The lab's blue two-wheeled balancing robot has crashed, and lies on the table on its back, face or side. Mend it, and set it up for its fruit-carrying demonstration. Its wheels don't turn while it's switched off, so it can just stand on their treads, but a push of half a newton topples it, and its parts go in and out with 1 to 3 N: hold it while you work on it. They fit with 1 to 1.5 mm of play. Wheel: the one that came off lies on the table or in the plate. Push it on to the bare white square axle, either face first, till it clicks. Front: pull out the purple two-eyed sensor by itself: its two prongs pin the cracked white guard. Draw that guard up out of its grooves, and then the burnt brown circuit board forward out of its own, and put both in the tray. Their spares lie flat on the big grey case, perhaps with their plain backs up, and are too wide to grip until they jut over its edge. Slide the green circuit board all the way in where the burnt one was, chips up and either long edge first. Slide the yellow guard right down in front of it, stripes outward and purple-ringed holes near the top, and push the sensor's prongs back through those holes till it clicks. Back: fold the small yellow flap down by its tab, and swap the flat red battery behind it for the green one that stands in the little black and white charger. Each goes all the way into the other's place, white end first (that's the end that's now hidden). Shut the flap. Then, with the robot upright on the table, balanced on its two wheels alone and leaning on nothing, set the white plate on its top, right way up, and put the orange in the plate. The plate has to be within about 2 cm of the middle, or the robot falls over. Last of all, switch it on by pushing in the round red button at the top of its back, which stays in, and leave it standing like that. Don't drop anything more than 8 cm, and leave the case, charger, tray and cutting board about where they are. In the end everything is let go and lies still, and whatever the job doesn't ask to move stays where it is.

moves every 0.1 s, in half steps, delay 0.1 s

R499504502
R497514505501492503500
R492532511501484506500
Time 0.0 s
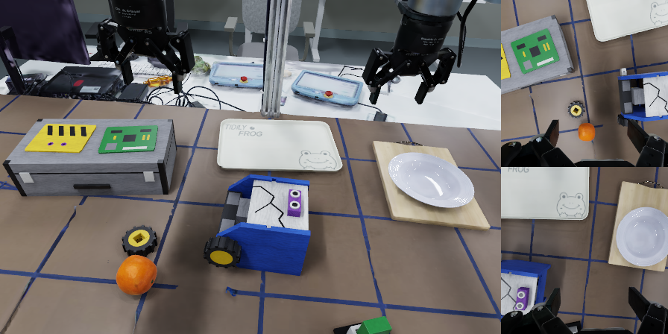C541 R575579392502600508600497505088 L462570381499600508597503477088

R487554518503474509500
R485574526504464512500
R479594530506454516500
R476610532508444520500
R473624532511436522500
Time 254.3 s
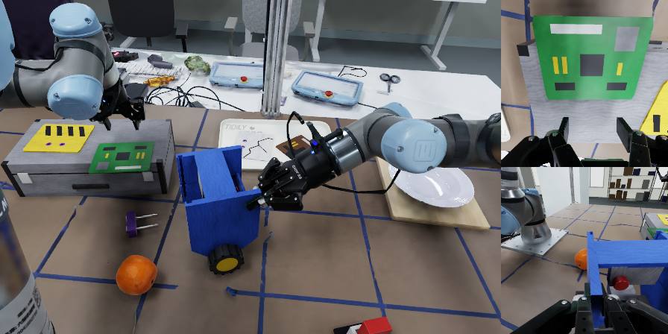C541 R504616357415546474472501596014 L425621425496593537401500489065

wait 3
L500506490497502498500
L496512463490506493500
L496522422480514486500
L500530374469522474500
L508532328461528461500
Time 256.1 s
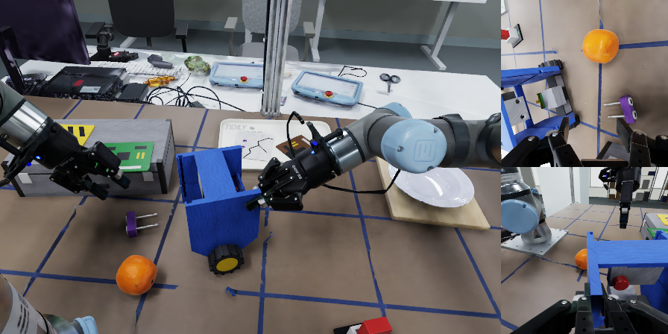C541 R504616357415546474472501596014 L440620367561579505421561507065

L514494483501500491500
L507498490
L503500495
L502500497
hold
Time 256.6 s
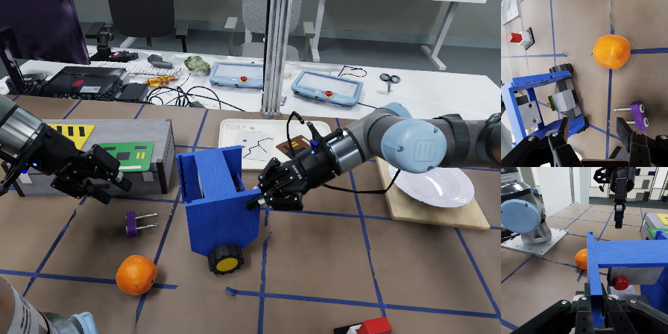C541 R504616357415546474472501596014 L442619364566575505424565508065

L506502499499500497500
L513504502501498488500
L527508507502496477500
L541510511505492462500
L552508519508486447500
L559504531513478436500
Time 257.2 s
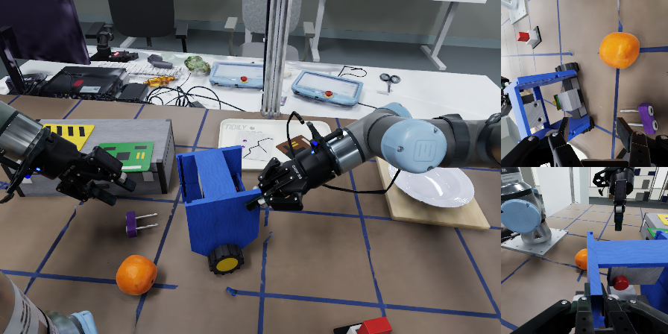C541 R504616357415546474472501596014 L445620364572569507430571507065

L554498545517468427500
L541494560520456422500
L518490576523444418500
L490492588523430421500
L460498596524420427500
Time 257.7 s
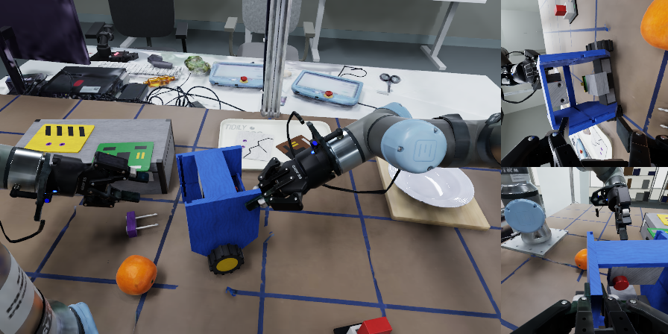C541 R504616357415546474472501596014 L453619371589536526461592505065

L428510596520410436500
L402524592516404445500
L381540580509402455500
L371554564504404466500
L370562546498412474500
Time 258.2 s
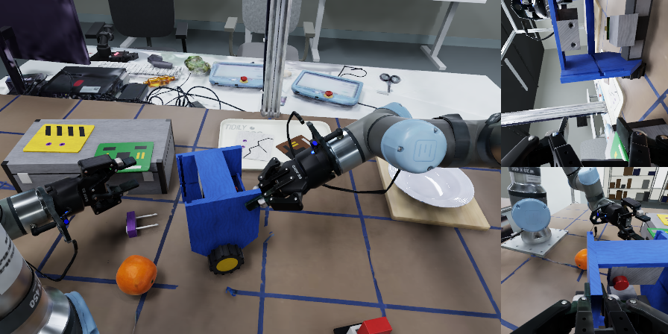C541 R504616357415546474472501596014 L443620385574503567491599505065

L379566530493422483500
L398564517491436489500
L424552508491454492500
L450536502493470495500
L471522499495482497500
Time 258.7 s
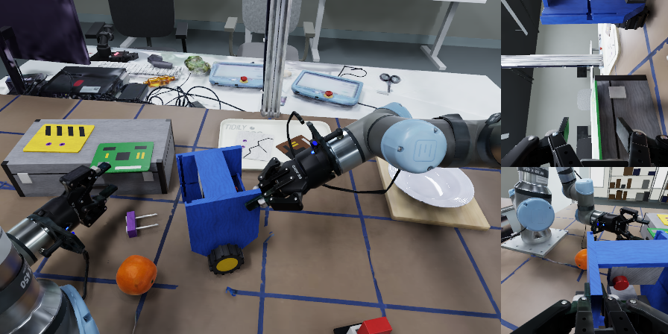C541 R504616357415546474472501596014 L426629390544499590500600501065

L486512500498492499500
L493506500
L497504501
hold
hold
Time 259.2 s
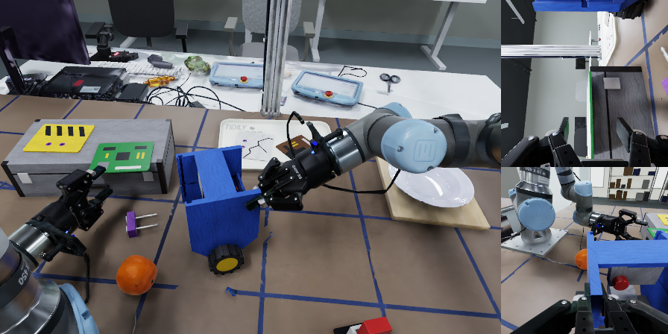C541 R504616357415546474472501596014 L424631390539500592500600500065

hold
hold
hold
hold
L504498508500500500470
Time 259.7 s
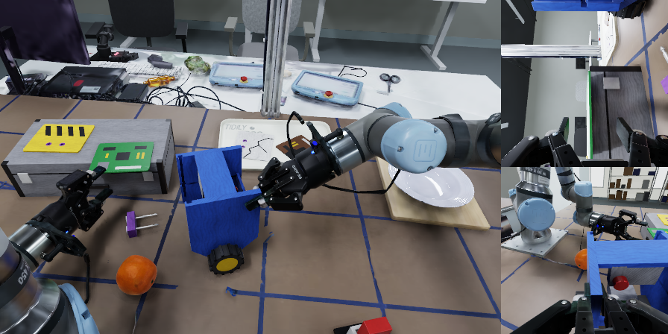C541 R504616357415546474472501596014 L424631390539500592501600500065

L510498514500500500470
L512496521500500500470
L510498517
L509498518499500502485
L509498518
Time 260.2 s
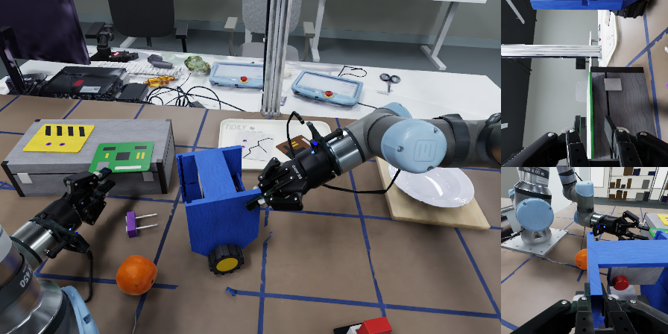C541 R504616357415546474472501596014 L425631391539500592501600500035

L509498518
L509498518
L507498515
L507500515
L505500513
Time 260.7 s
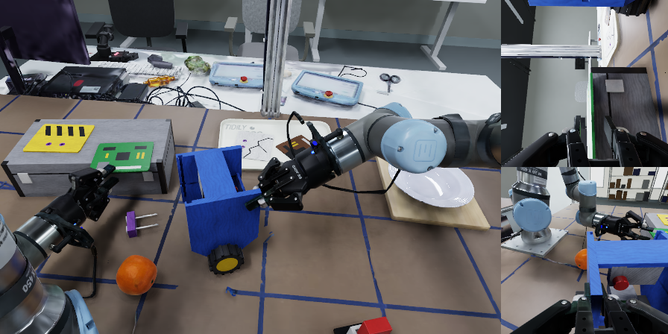C541 R504616357415546474472501596014 L426631394539500592500600500034

L505500513
L505500513
L505500513
L504500512
L503500509
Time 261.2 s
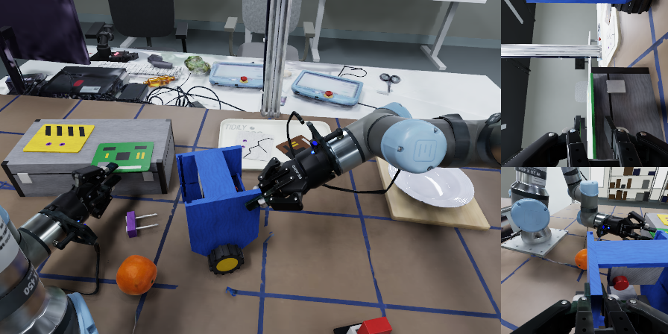C541 R504616357415546474472501596014 L427631396539500592500600500034

L503500509
L504500508
L504500508
L504500508
L502500508
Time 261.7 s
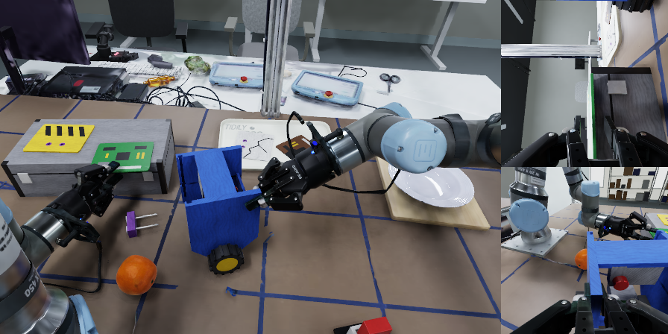C541 R504616357415546474472501596014 L428631397539500592500600500034

L502500508
L502500508
L503500509
L504500508
L504500508
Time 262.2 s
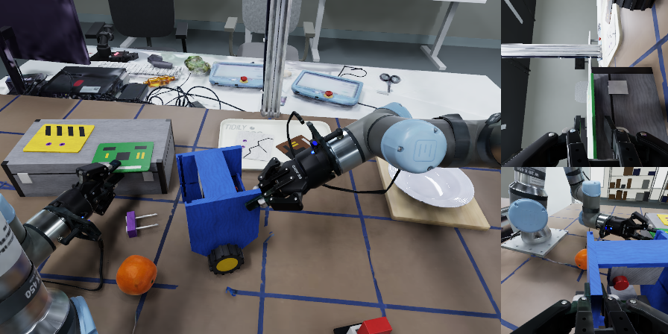C541 R504616357415546474472501596014 L428631398539500592500600500034

L503500507
L501500506500498500466
L501500503500498500466
L499500502500498500466
hold
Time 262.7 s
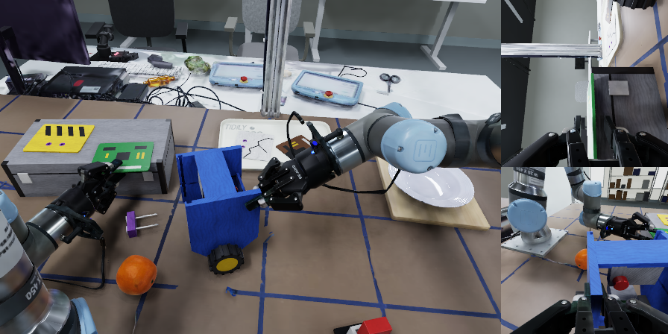C541 R504616357415546474472501596014 L429631399539500592500600500026

L500500500500500500482
L500500500500500500495
L500500500500500500495
L500500500500500500495
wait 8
L500476500
L500432500
L500410500
L499418502
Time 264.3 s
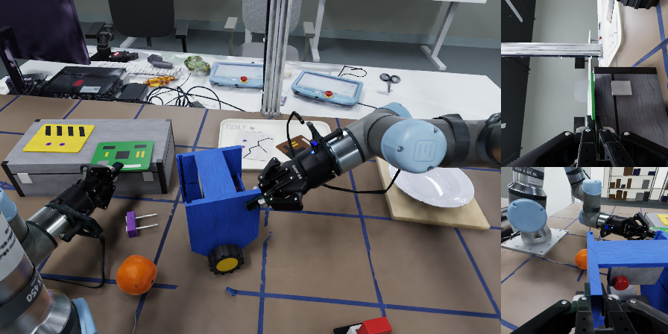C541 R504616357415546474472501596014 L429628399538501592501600499005

L500440500
L500464500
L500482500
L499490502
L499494502
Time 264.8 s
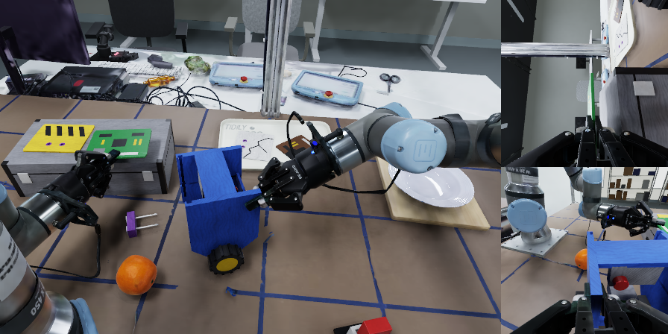C541 R504616357415546474472501596014 L429620399538501592501600499005

L499496502
hold
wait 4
L503502499500502500495
L507502500500510500495
L514502497500520500495
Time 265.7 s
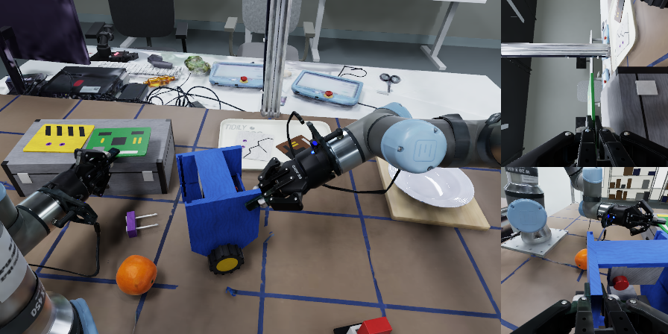C541 R504616357415546474472501596014 L429619399539500592500600500005

L521500495499532502495
L525498488497542501495
L528498478497554501495
L528496463497562501495
L522492447498570499495
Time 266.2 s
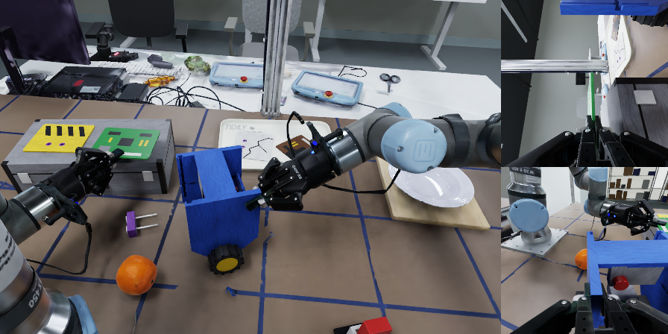C541 R504616357415546474472501596014 L432619398554501584499600499005

L512490430498574499495
L501486415499576497495
L488484402501576498495
L477484394501572498495
L468484392502566497495
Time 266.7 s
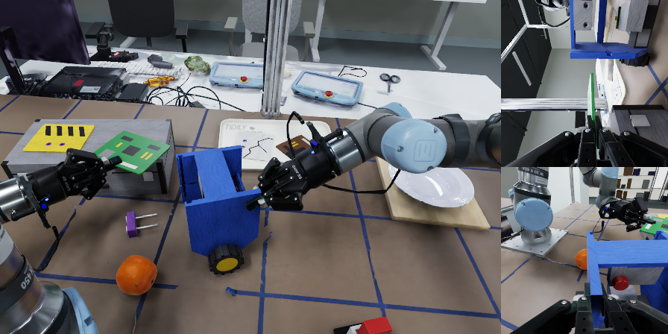C541 R504616357415546474472501596014 L434618388582501558499600499005

L463484399502558497495
L463486413502548497495
L468488434499536497495
L479492456499524497495
L487496474499514497495
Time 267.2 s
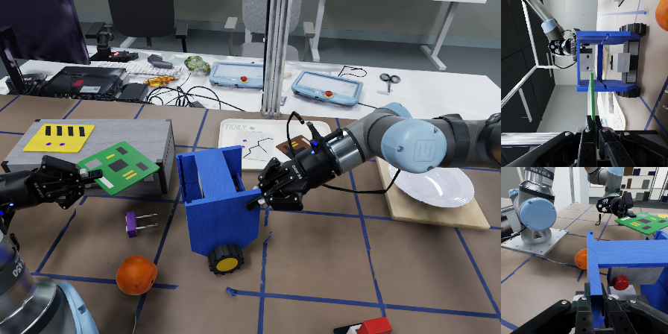C541 R504616357415546474472501596014 L429615374595500532500600500005

L495498487498506499495
L497498493
hold
hold
L525514485501518498495
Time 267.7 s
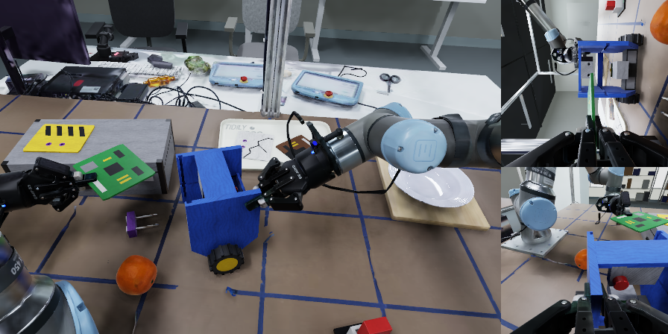C541 R504616357415546474472501596014 L428615372596499528501600500005

L577550449502556497495
L618588411505592493495
L624600399506602492495
L595582415505582493495
L560556442503554495495
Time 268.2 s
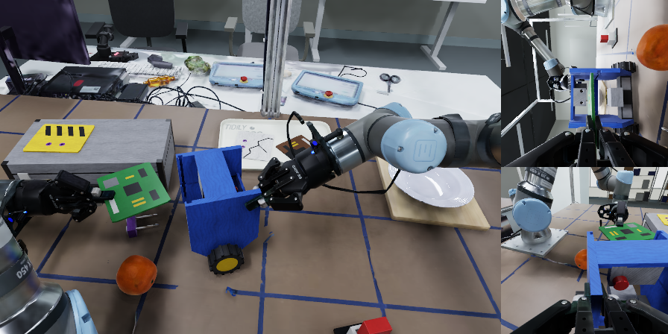C541 R504616357415546474472501596014 L441624362600497493503600500005

L532532468502530497495
L516518484501514498495
L507508493501506498495
L504504498
hold
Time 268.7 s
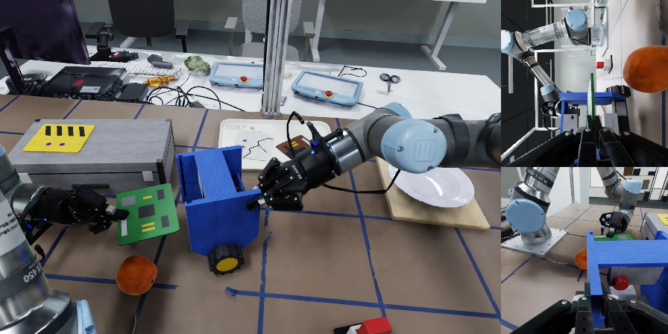C541 R504616357415546474472501596014 L445628358598495480505600501005

hold
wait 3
L505500503498500503495
L511500505498502506495
L514500505497504508495
L518498505499504509495
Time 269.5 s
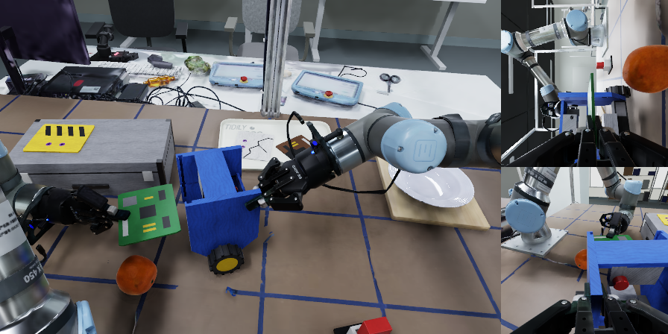C541 R504616357415546474472501596014 L445628358598496480505600500005

L518498505498504506495
L518498505
L515498506
L515500506
L514500505
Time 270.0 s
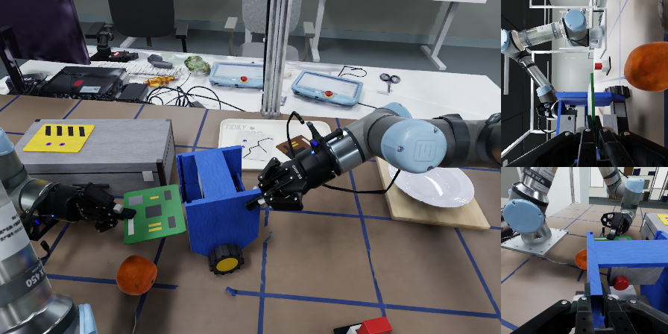C541 R504616357415546474472501596014 L448628359598498478502600499005

L512500504
L512500504
L510500502
L510500502
L508500503
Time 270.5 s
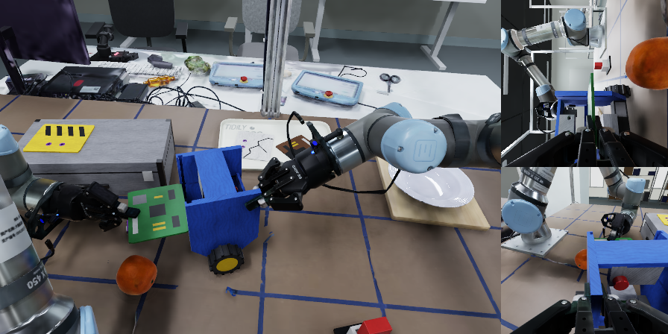C541 R504616357415546474472501596014 L450628359598498478502600499005

L508498503
L508498503
L508498503
L508498503
L509500501
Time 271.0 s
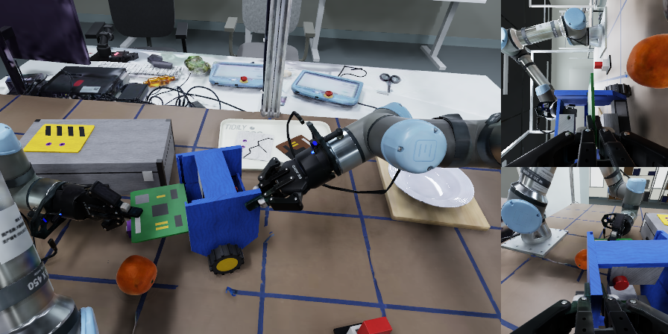C541 R504616357415546474472501596014 L451628360598498478502600499005

L509500501
L509500501
L509500501
L506500502
L504500501
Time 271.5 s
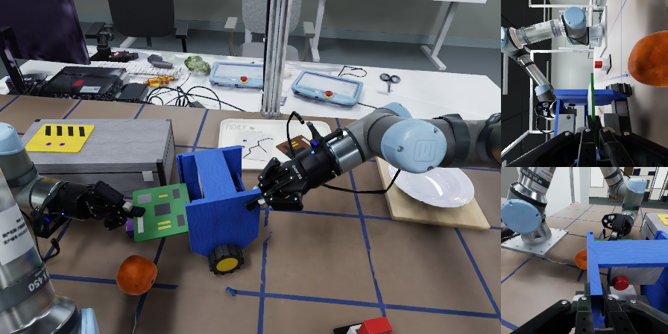C541 R504616357415546474472501596014 L452628360598498478502600499005

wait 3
L513498502501500503495
L523498506
L525498505
L531498507
L535498510
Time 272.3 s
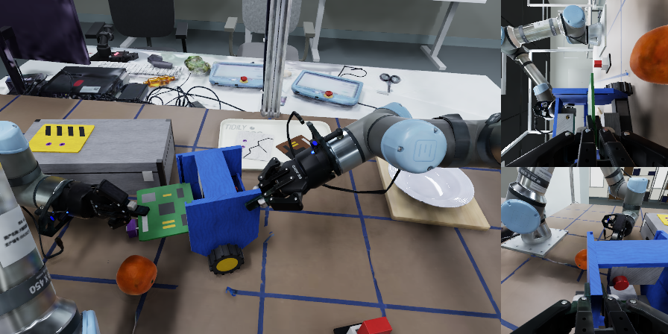C541 R504616357415546474472501596014 L454628361598499478501600500005

L530498509
L535498510
L536498511
L530498509
L534500511
